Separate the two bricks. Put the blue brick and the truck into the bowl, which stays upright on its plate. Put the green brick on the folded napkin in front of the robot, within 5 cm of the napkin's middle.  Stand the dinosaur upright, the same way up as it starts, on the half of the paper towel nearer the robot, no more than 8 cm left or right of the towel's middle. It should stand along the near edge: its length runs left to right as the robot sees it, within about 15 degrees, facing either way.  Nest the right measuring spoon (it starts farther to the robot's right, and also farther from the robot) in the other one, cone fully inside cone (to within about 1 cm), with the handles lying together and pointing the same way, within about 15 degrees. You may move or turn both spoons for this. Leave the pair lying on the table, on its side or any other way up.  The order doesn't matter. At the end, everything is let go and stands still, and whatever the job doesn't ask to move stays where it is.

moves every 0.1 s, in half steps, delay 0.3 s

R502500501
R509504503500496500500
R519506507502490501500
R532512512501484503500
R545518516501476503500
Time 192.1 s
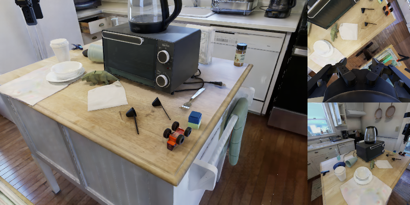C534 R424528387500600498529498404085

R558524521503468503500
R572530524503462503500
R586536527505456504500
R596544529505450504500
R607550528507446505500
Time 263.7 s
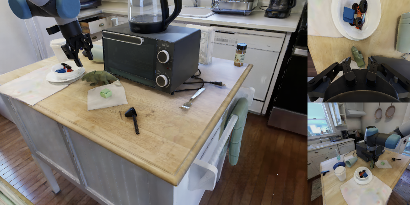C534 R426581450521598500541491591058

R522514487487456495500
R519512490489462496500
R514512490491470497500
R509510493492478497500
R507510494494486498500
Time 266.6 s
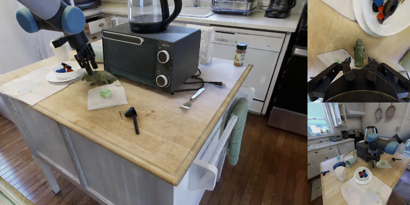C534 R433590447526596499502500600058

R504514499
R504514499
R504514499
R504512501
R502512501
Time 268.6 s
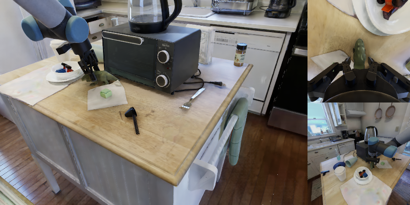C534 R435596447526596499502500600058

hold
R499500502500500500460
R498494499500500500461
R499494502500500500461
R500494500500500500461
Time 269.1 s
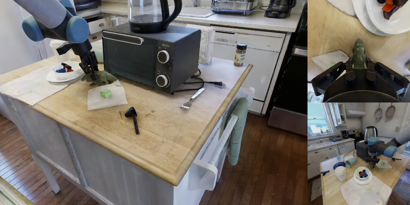C534 R435596447526597499503500600039

R499494502
R499494502
R499494502
R499494502
R499494502
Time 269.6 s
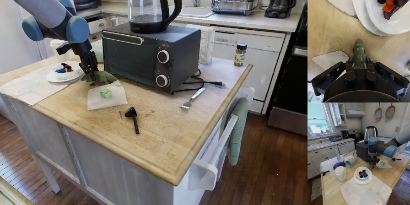C534 R435596447526597498503501600039

R499496502
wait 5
R496472499
R491446495
R469418480500512500490
R447400466500524500490
R419394449500538500490
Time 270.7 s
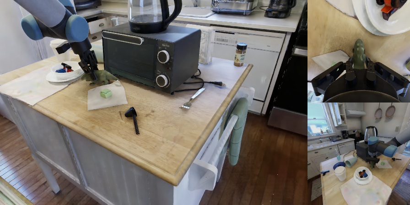C534 R435595447526597499503500600039

R398394435500546500490
R387402429500550500490
R386408427500550500490
R412434442500538500490
R440458459498526499490
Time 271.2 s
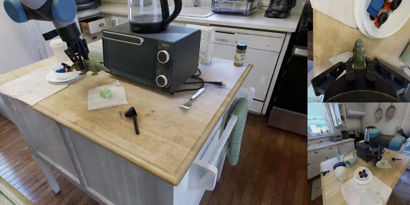C534 R426580442525597496516500599039

R467478475498514499490
R482492485498506499490
R491498490
R496502492
R498504495
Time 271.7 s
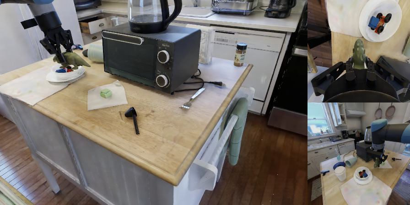C534 R414571435525597492534499594039

R499504496
hold
hold
hold
hold
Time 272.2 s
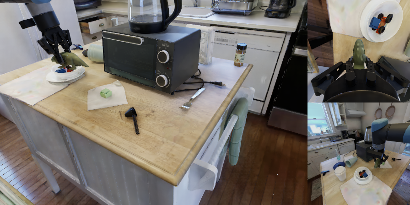C534 R413571434525596491534500594039

hold
R489504507502502501490
R453520519501506503490
R398542533501510503490
R337566543501516503490
R286586543501520503490
R253598535500524500490
R300578523500518500490
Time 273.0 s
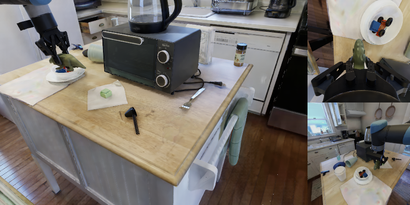C534 R408573436524597491536500593039

R302578511500518500490
R322570499499516497490
R351560495501514498490
R393542495501510498490
R433526497500506500490
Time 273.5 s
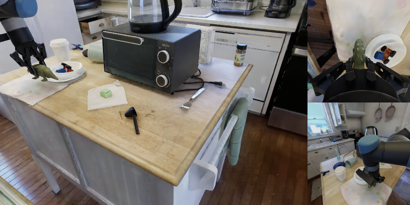C534 R378585440522597488545500589039

R464514500
R482508502
R490504503
R495502502
R497500503
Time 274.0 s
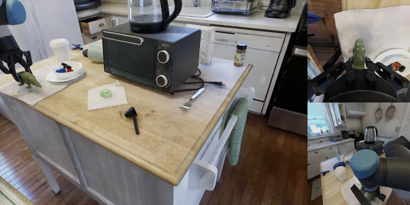C534 R363591439523597487549500587039

hold
hold
hold
hold
hold
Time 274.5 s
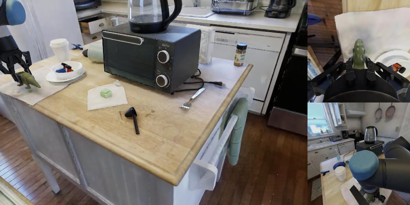C534 R362592440522597487550500587039

R501502498
R501504498
R501506498
R501508498
R501510498
R501510498
R501510498
R501508498
R501510498
R501510498
R501510498
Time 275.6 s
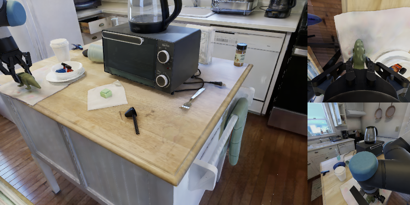C534 R362593440522597487550500587039

R501508498
R501508498
R501508498
R501510498
R501508498
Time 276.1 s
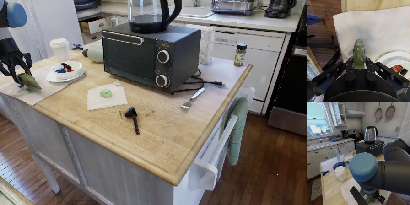C534 R362594440522597487550500587039

R501508498
R501508498
R500508500
R500506500
R500508500
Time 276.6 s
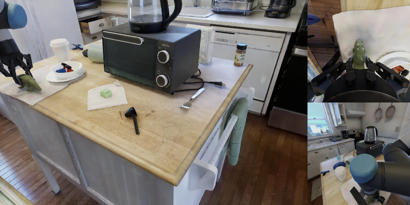C534 R362595440522597487550500587039

R501508498
R501508498
R501506498
R501506498
R500508500
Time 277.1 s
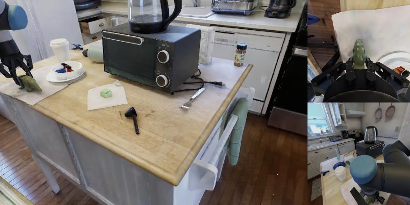C534 R362596440522597487550500587039

R500500500
hold
hold
R499496497
R499496497
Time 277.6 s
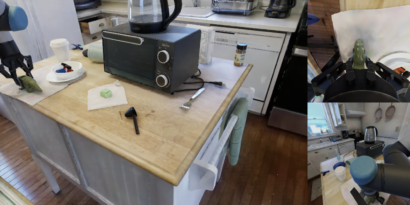C534 R362596440522597487550500587039

R499496497500500500523
R499496497500500500523
R500496500500500500523
R500496500500500500523
R500496500500500500522
R500496500500500500507
hold
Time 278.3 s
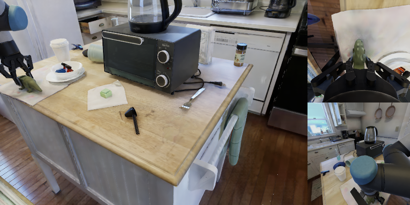C534 R362596440522597487550500587048

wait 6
R492474504
R487446506
R493414506502500505500
R501390503505500508500
R531380492511500521514
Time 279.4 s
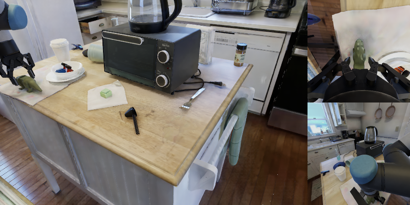C534 R361595440522597487550500587062

R558374481518500532514
R575380474520500537523
R586388468524500541523
R567420473517500530513
R546448479511500521509
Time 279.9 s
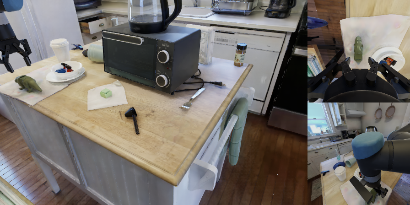C534 R364579440515598491550500587067

R526474486507500511500
R514490490502500505500
R507498494
R504502495
R501502496
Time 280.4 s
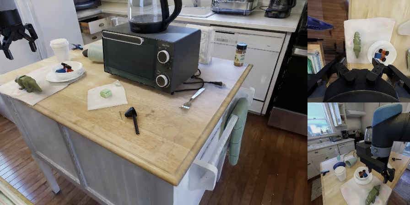C534 R373567437501600500549500587085

hold
hold
hold
hold
hold
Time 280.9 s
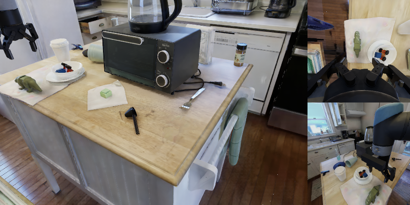C534 R373567436500600500549500587085

hold
hold
hold
hold
hold
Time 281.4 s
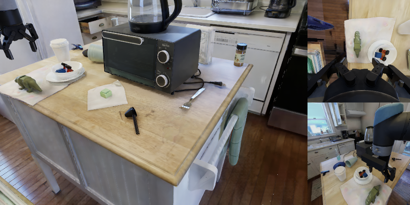C534 R373567436500600500550500587085

hold
hold
hold
hold
hold
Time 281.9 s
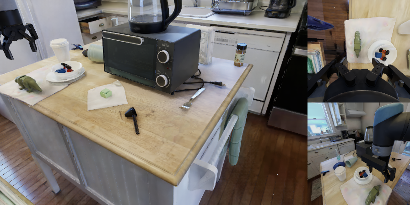C534 R373567436500600500549500587085

done
